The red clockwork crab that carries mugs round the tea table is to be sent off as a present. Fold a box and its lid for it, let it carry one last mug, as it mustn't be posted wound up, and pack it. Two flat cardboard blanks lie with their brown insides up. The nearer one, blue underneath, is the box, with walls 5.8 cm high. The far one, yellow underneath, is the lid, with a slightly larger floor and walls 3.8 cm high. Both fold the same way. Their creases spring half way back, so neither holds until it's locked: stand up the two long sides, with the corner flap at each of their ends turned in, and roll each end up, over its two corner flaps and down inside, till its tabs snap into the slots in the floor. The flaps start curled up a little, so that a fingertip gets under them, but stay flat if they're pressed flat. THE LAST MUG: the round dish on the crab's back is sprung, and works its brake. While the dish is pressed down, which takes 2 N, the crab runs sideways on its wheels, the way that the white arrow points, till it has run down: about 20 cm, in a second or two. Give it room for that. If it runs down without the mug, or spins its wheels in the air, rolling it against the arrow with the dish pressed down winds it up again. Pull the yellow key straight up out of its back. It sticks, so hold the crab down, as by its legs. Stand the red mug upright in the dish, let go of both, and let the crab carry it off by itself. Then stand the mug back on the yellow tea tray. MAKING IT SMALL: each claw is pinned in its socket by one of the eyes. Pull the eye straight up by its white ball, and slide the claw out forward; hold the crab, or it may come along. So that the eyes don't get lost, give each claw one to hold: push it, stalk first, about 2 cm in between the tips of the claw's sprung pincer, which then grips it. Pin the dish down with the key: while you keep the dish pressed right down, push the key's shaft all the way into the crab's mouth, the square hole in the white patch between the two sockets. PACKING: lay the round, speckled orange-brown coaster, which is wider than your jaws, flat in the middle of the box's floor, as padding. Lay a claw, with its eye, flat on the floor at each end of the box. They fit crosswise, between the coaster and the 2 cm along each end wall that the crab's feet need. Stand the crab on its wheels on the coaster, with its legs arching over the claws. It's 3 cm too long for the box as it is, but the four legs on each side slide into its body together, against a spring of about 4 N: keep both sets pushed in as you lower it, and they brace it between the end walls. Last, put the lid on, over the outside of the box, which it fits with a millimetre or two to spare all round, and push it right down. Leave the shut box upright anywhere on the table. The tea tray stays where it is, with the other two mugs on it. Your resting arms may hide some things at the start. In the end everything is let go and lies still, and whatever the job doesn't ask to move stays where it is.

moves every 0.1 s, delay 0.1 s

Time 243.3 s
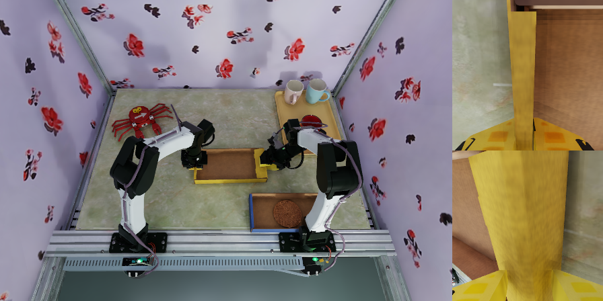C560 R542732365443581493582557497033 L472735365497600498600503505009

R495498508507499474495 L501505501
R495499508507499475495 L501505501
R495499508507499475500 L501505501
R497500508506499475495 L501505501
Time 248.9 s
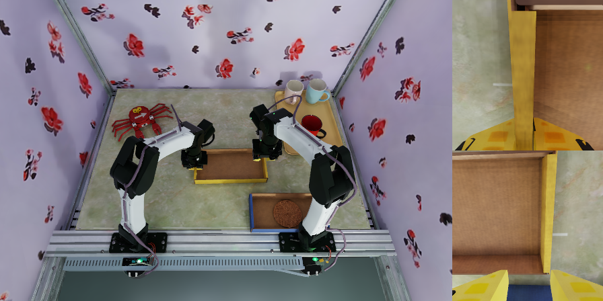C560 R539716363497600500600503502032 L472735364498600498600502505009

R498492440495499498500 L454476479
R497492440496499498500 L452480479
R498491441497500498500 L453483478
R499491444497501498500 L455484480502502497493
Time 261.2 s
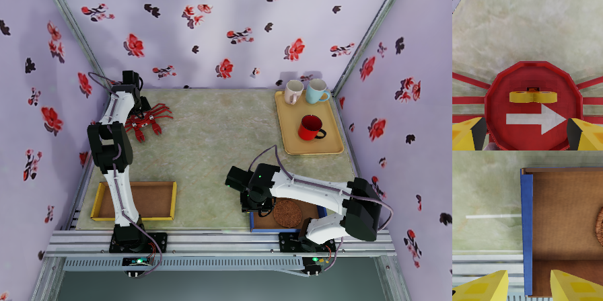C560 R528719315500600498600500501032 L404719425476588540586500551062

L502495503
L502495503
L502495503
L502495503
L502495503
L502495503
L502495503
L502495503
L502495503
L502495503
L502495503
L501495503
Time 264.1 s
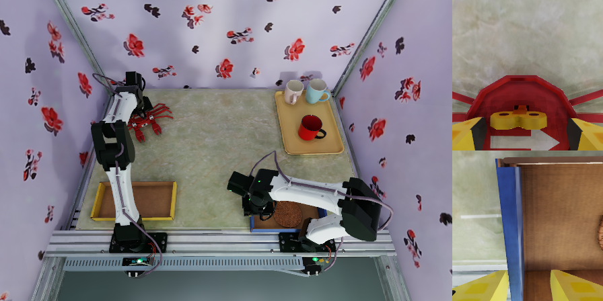C560 R530726314502600497600498501032 L405723430476588542586499551062

R490514506 L495501501
R491511505502500502493 L495501501500500500493
R491508505502500502493 L496501501500500500493
R491506505502500502486 L495501501500500500486
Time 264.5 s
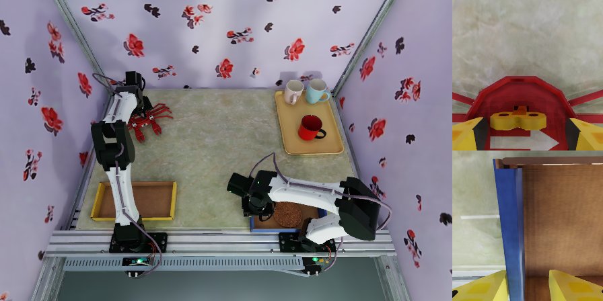C560 R530728314501600498600499501026 L405723430476587542586499551056

R492506505502500501486 L495502500500500500486
R492506505502500501488 L495502500500500500486
R493506504502501501491 L496502500500500500486
R494506504501501500493 L496502500500500500486
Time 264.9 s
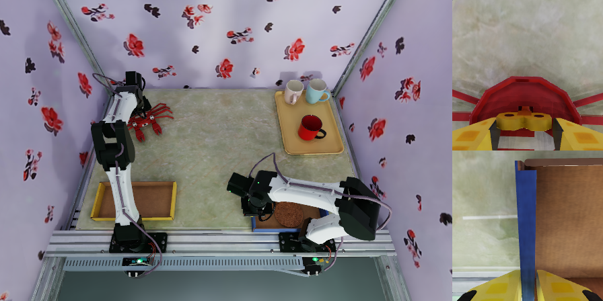C560 R529728315501600498600500501010 L405722430476587542586499551039

R494506504501500500494 L495502500500500500486
R494506504501500500495 L495502500499500500486
R494505504501500500495 L495502500499500500493
R494506504 L495502500500500500493
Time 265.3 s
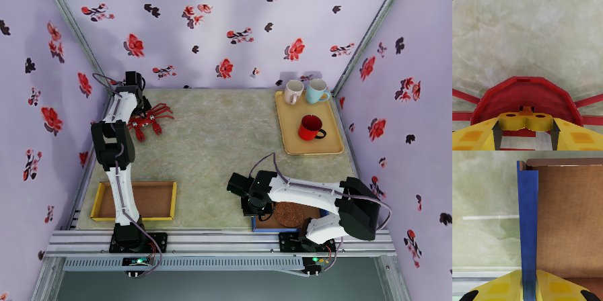C560 R529728315500600498600500501009 L405722430476587542586499551037

R494506504 L495502500500500500493
R494506504 L495502499
R494506504 L496502499
R494506504 L496502499
R494505504 L496502499
R494505504 L495502499
R495505503 L495502499
R495505503 L496502500
R494505504 L497502500
R494505504 L497502500
R494505504 L497502500
R495505503 L497502500
R495505503 L497502500
R495505503 L497502500
R495505503 L497502500
R495505503 L497502500
R495505503 L497502500
R486499508 L497502500
R478492513 L497502500
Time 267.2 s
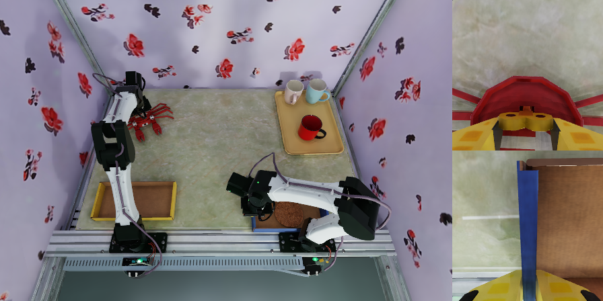C560 R529728315501600498600499501009 L405723430476587542586500551037

R464492514 L498502500
R456493512 L498502499
R460493507 L500502499
R458494504
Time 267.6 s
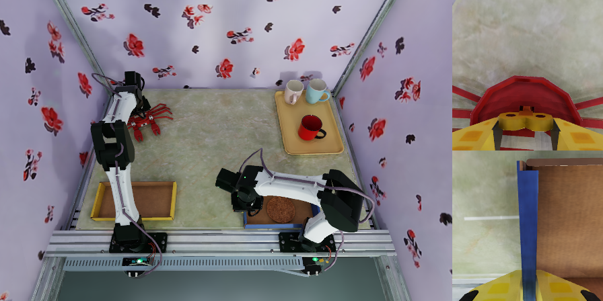C560 R520728318502600497600498502009 L404723430475587543586500551037

R456494504502502502492 L501502499
R459495504502502502492 L501502499
R460495504 L501502499
R459495504 L501501499
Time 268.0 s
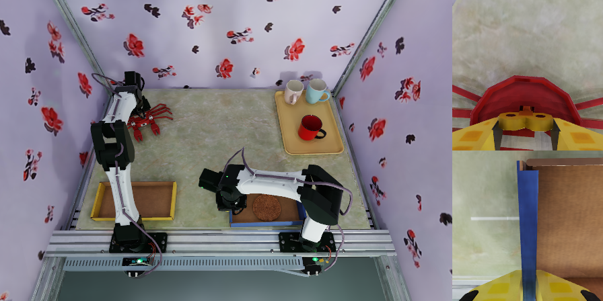C560 R507728319501600498600499504009 L404723430475587543586500551037

R462495504 L501502499
R463496502 L501502499
R463496502
R465496502 L501502499
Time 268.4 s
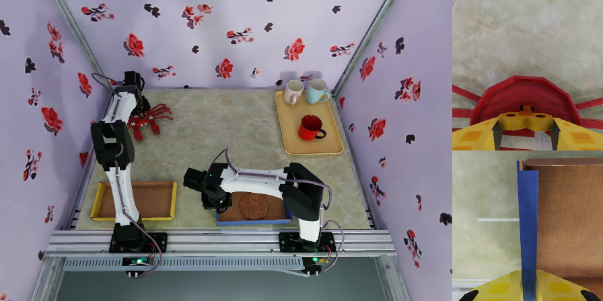C560 R494728321499600499600501504009 L404723430475587543586500551037

R463496502 L501502499
R463496501 L501502499
R466496501 L501501499
R465497501 L501501499
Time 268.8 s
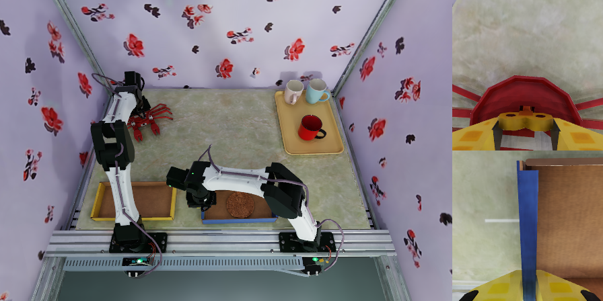C560 R481727322498600499600502503009 L404723430475587543586500551037

R466498500500502497492 L501502498
R468498501500501497492 L501502498
R474503499500501497492 L501501499
R481507498500501496492 L501501498
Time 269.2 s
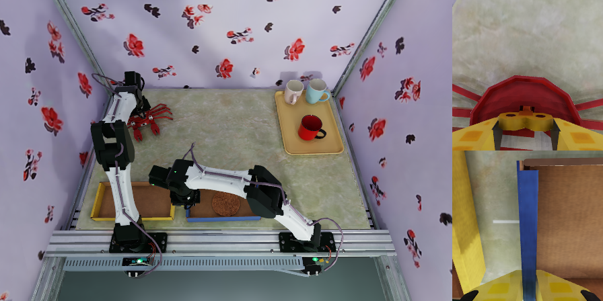C560 R468727323497600499600503504009 L404723431475587543586499551037

R489506498500502496492 L501501498
R496504498500502497492 L501501498
R500504497500502497514 L501501498
R501504497500502498514 L501501498
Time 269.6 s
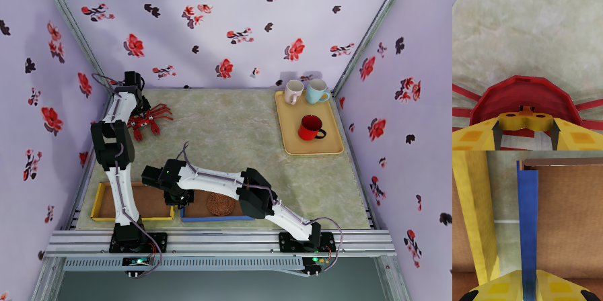C560 R464728324499600499600501504009 L404723431475587543586499551037

R501504497500502498512 L501501498
R501503497 L501501498
R501503497 L501501498
R501503497 L501502498
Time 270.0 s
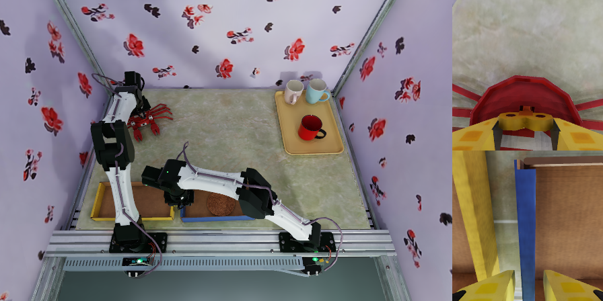C560 R464728324499600499600501503021 L404723431475587543586499551037

R501484498 L501501498
R502464499 L501501498
R517463501 L501501498
R537472501 L501501498
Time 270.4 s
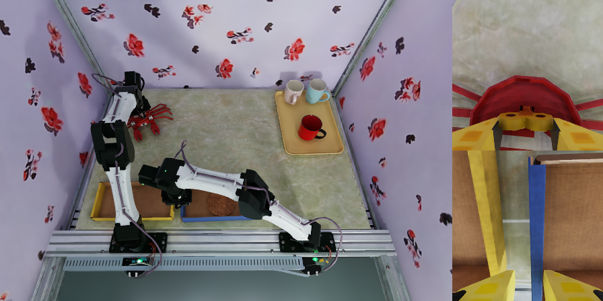C560 R461721323496600500600504502021 L404723431475587543586499551037

R550485500499500495500 L501501498
R543480504501500502495 L501501498
R533476511503500509495 L501501498
R533479513504499510500 L501501498
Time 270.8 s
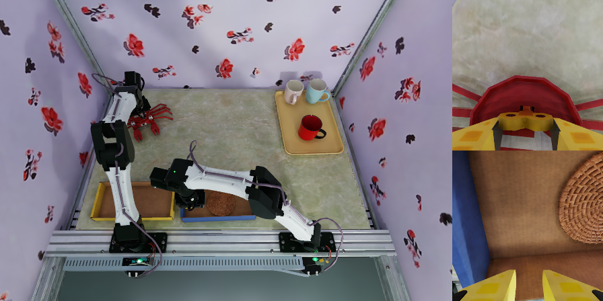C560 R478723320510599496600490502019 L404723431475587543586499551037

R533483514504499510500 L501501498
R532487513504498510500 L501501498
R533489513504498509500 L501501498
R533489513504498509494 L501501498
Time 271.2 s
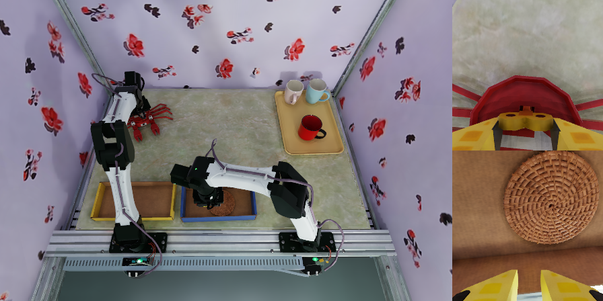C560 R495722321509600495600491500017 L404723431475587543586499551037

R534489513504497509494 L501501498
R535489512504497509500 L500501498
R521489511504497508500 L500501498
R516495510504497508500 L500501498
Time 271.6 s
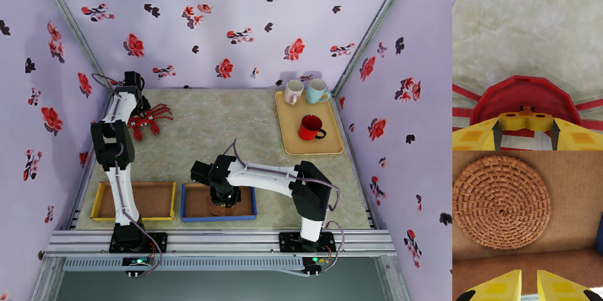C560 R507721322507600495600493500012 L404723431475587543586499551037

R513502509504497508500 L500501498
R518506508503498506500 L500501498
R512501509504498507500 L500501498
R503500510504498508495 L500501498
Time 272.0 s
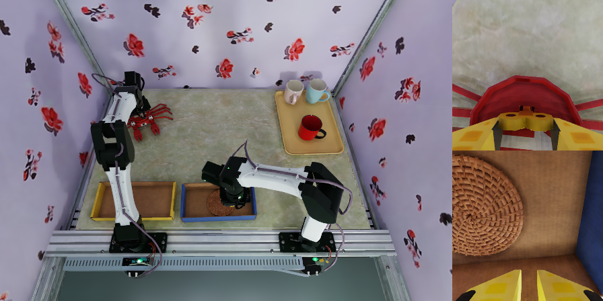C560 R514724322507600495600493501012 L404723431475587543586499551037

R500501509504497508495
R500502509504498507494
R500501508504498507500
R499499509504498507500
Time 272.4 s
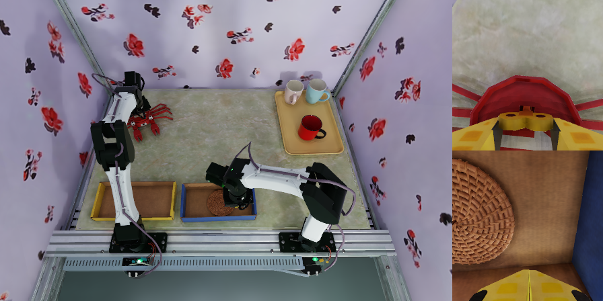C560 R516728322507600495600493501000 L404723431475587543586499551037

R499499509504498507500
R499499509504499507500
R498498508504499507500
R497495508504499507500
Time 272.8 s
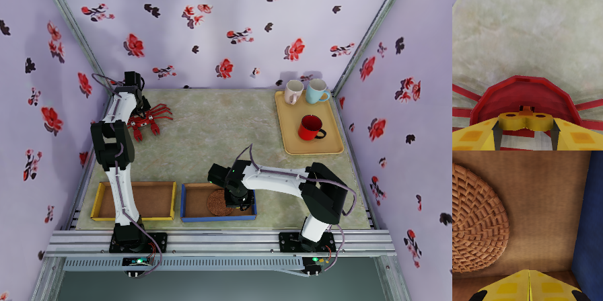C560 R517730322506600495600494502000 L404723431475587543586499551037

R496492508504499507500
R496491508504499507500
R497491508504499506500
R497492507504499506500
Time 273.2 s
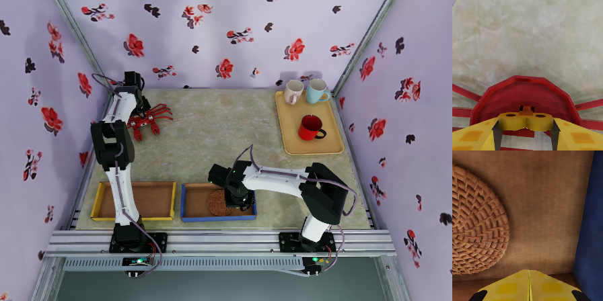C560 R517731322505600496600495501000 L404723431475587543586499551037

R498492507504499506500
R498492507504499506500
R497491507503499506500
R497491508503499505500
R497491508503499505500
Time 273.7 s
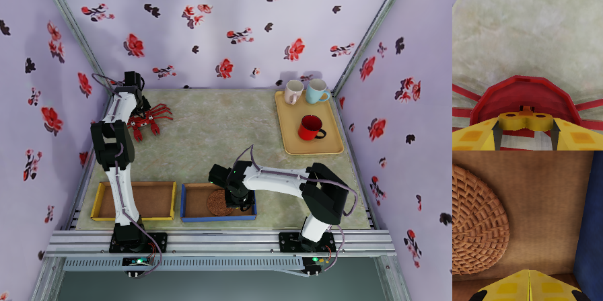C560 R517731322505600496600495501000 L404723431475587543586499551037

R497491508503498505500
R497491507503498505500
R497491507503499505500
R497491507503499505500
R497491507504499505500
R497491507504499505500
R497491507503499505500
R497491507503499505500
R497491507503499505500
R497491507503499505500
R497491507503499505500
R497492507503499505500
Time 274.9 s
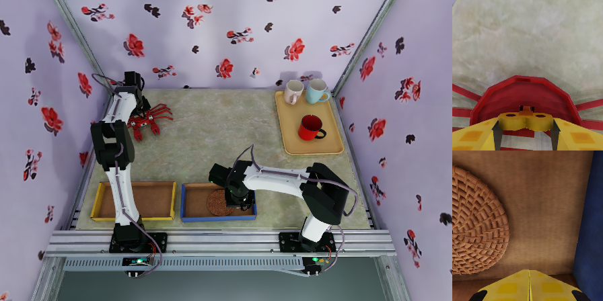C560 R517730323505600496600495502000 L404723431475587543586499551037

R497494505503499504500
R497498503502499503500
R498500502
R499501502
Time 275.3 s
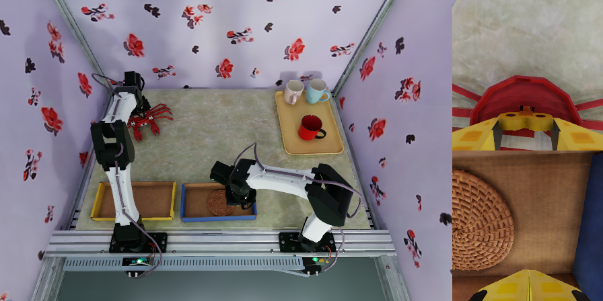C560 R516728324501600498600499502000 L404723431475587543586499551037

hold
hold
R500507504 L503486498
R500513508 L506471497
R500514508 L507467496
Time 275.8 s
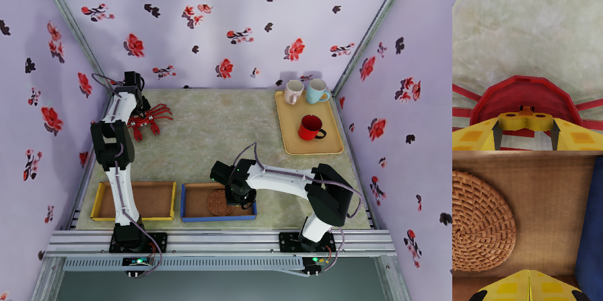C560 R516729325500600498600500502000 L404723430475587542586500551037

R499517508 L519469491
R498520508500498499500 L531470490504501500490
R499521507 L534470492507501501490
R501522505499498497500 L544470490507502501490
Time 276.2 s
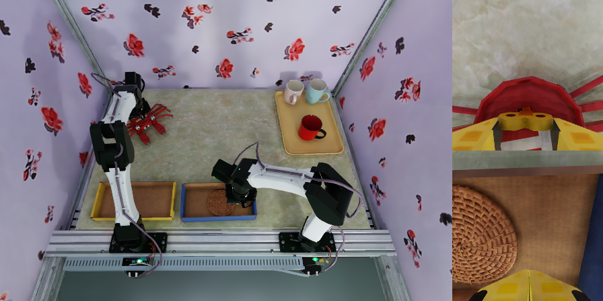C560 R516732327498600500600502503000 L407722423476591535585502552037

R501521502 L548471493509502502490
R501519501 L540471496510501502490
R501519501 L539471495511500502490
R502520501 L539472495511499502490
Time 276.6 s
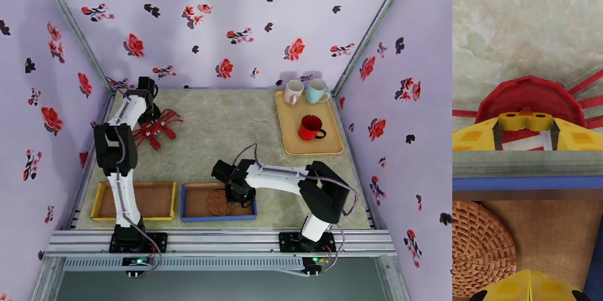C560 R515734328498600499600502504000 L418722417477591534587503550037

R502519500 L535472496511500502490
R502516500 L539472496511500501490
R502513500 L541472495511501502490
R502511500 L536473496510500502490
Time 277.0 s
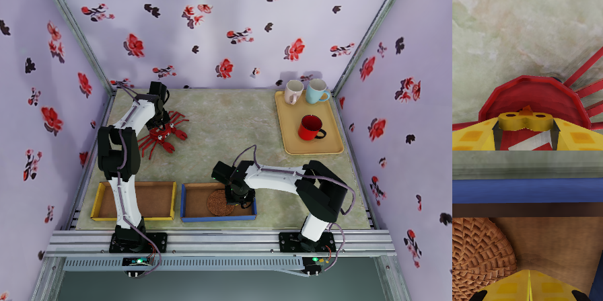C560 R515737328498600500600502504000 L430722410477591535587503550037

R503511499499500497525 L538473495510500501490
R503511499499500497525 L540474493511500501490
R504511499499500497516 L536474494510499501490
R504511499499500497500 L540475492510500501490
